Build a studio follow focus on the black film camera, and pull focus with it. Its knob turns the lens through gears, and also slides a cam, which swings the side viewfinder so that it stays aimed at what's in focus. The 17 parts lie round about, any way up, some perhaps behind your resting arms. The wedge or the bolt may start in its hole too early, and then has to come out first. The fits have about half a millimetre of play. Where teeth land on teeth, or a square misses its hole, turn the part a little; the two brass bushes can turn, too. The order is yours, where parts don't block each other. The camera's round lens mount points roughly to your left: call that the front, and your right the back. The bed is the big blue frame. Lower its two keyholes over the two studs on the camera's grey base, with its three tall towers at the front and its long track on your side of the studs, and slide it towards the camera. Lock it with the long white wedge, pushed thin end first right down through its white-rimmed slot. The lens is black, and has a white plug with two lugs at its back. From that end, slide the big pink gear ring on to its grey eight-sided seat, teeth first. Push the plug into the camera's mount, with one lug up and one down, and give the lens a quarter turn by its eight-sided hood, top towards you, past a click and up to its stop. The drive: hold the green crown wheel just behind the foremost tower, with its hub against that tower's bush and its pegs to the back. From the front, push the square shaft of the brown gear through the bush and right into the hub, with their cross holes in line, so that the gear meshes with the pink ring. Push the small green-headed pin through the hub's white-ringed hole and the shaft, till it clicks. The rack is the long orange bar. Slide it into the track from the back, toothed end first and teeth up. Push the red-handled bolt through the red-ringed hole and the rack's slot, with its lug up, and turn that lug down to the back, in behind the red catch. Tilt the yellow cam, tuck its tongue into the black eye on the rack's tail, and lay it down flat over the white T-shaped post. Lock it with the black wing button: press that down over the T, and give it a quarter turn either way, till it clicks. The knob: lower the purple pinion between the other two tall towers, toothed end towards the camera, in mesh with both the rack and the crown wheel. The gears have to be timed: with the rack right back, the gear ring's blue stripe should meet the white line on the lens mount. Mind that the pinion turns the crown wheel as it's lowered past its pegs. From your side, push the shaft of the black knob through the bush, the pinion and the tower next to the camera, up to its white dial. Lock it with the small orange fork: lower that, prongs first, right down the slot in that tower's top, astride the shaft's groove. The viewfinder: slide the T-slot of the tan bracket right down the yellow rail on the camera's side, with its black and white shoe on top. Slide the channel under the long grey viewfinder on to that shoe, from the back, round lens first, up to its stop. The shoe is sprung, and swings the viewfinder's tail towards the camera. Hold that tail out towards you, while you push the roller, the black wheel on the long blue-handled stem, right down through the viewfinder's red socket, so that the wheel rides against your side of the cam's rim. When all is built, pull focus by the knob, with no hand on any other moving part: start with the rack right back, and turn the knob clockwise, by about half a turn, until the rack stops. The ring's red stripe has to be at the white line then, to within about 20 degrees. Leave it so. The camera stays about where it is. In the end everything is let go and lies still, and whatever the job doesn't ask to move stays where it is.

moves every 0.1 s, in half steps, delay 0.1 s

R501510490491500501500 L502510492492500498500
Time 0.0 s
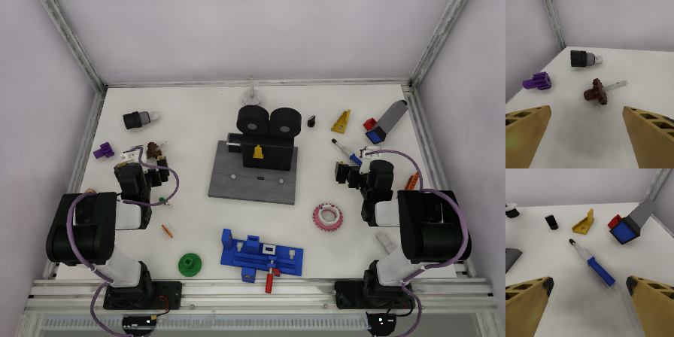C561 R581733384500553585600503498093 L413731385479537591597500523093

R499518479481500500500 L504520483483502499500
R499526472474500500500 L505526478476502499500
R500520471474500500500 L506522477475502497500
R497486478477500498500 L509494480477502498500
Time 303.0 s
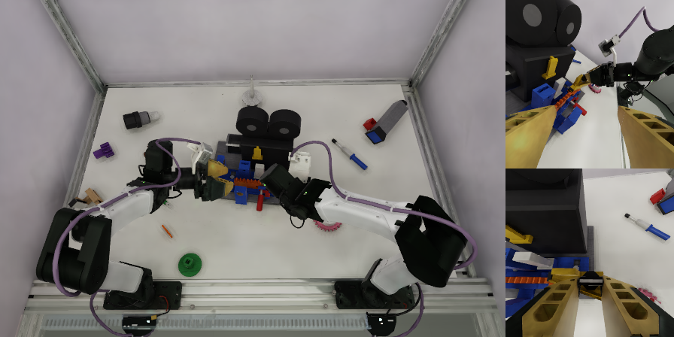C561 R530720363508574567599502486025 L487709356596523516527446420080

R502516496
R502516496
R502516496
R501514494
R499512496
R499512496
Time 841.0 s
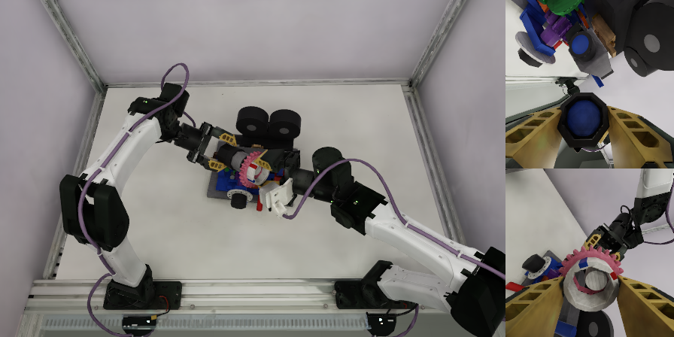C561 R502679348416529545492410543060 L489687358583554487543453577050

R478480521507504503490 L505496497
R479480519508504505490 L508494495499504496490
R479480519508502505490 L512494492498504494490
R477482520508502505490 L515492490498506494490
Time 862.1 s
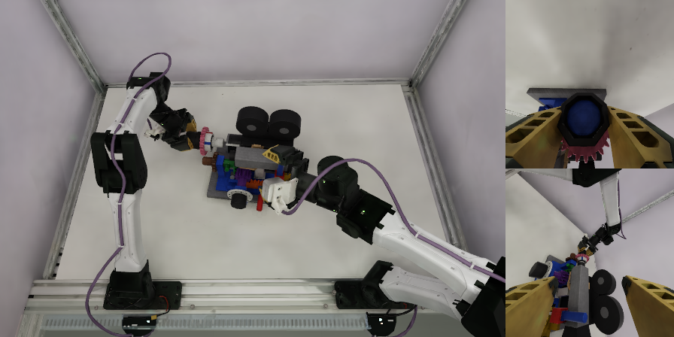C561 R505676348422528555511419557081 L458726398543590494508502600050

R485506550499518465500
R470496565500520460500
R469494556500514464500
R468502554502514458500
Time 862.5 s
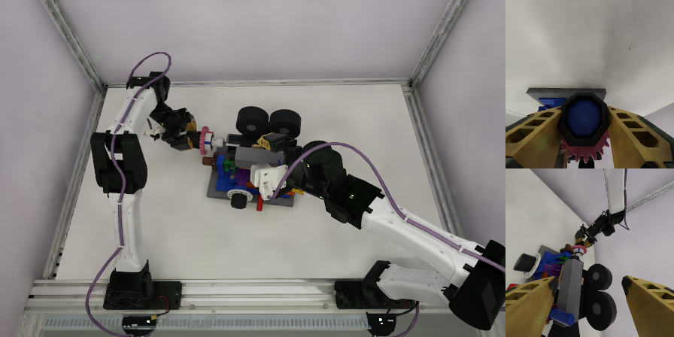C561 R502675357431537562506417556081 L458726398543590495508502600050

R469510556502516451500
R457514562503516446500
R457518562503516443500
R464528554504516440500
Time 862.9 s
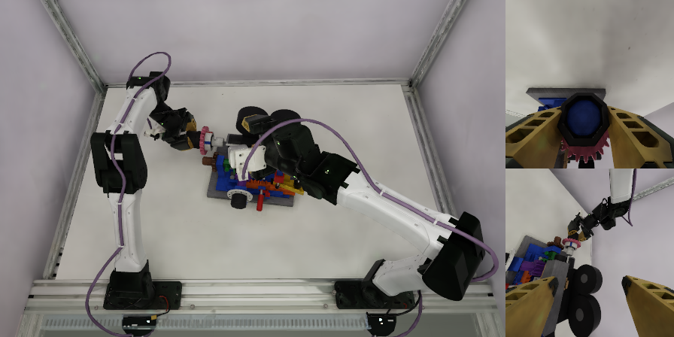C561 R495672367444546568496416554081 L458726398543590495508502600050

R467534552504514440500
R472540545504514440500
R475542538503512443500
R485538521500508452500
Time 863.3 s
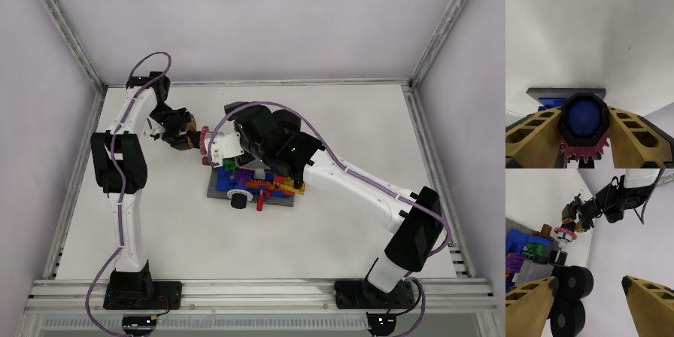C561 R487673376460554574481416551081 L458726398543590495508502600050

R490536514501506457500
R492534510499504462500
R486532511502502466500
R487534509499500469500
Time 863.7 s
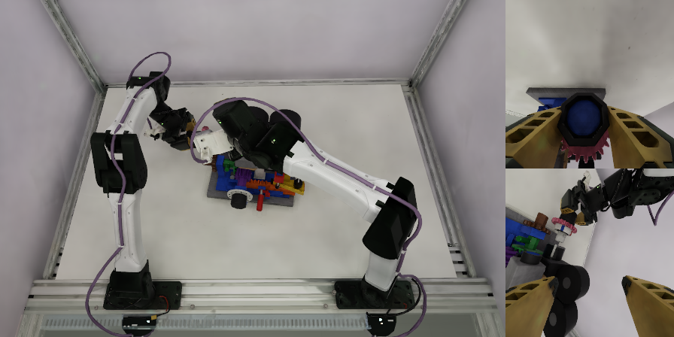C561 R484675380471557577472418550081 L458726398543590495508502600050

R486532504499500472500
R484528501497498478500
R481524500498498482500
R480524499497498485500
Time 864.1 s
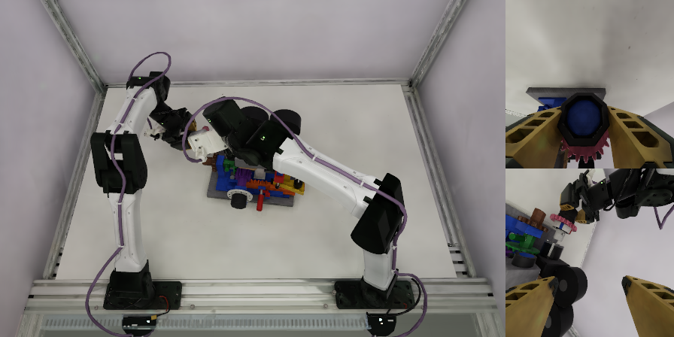C561 R482676382475558578467419549081 L458726398543590495508502600050

R483524499497498485500
R488526496497498485500
R492526495496498483500
R494526494496498486500
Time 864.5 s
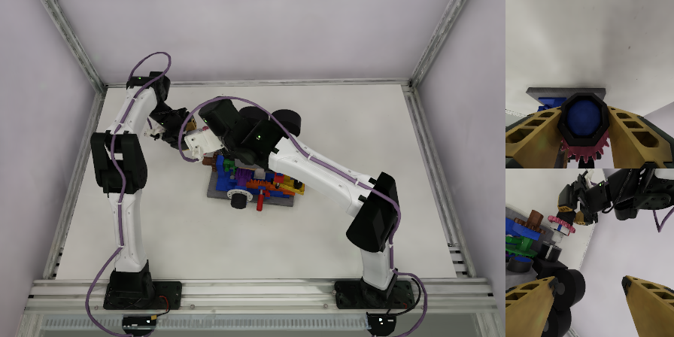C561 R480676383475557578467419549081 L458726398543590495508502600050

R494526494496498486500
R494526494496498486500
R494522494497498488500
R498516497496498491500
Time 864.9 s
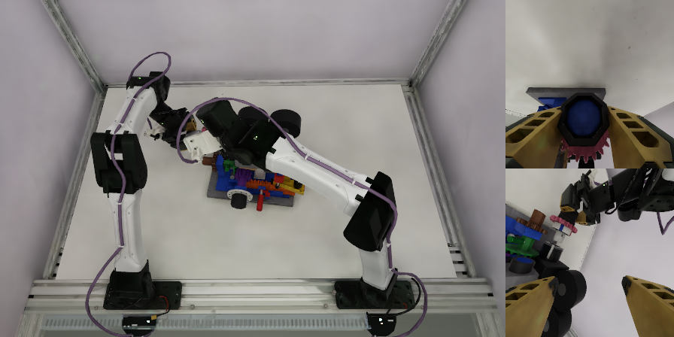C561 R479678382477559578464421549081 L458726398543590495508502600050

R502506499
hold
hold
hold
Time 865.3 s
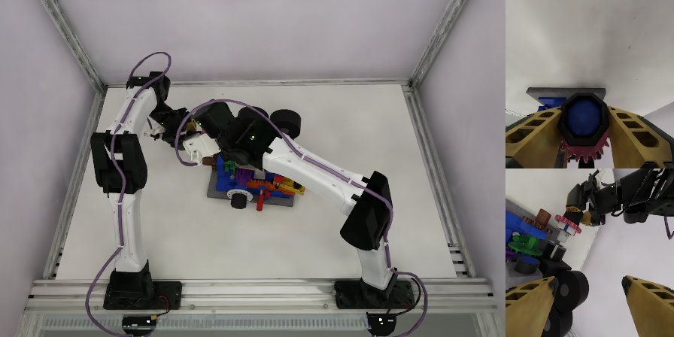C561 R479679382478561577461423550081 L458726398543590495508502600050

hold
L502500499
L503500498
L508502497
L513502494
L516502495
L517502494
L513502494
L508502495
